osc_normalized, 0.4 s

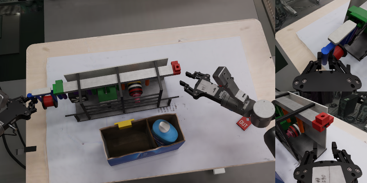R 532 -228 138, 65 72 -26, 74 -67 0, 31. L 532 290 127, 69 -58 -43, -65 -76 -1, 14. Camera 175 -16 1030, 35 -5 -93, -13 -99 0

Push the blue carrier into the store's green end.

[0.000, 0.000, 0.000, 0.000, 0.000, 0.000, 0.07, 0.010, -0.135, 0.002, 0.000, -0.001, 0.000, 1.00]
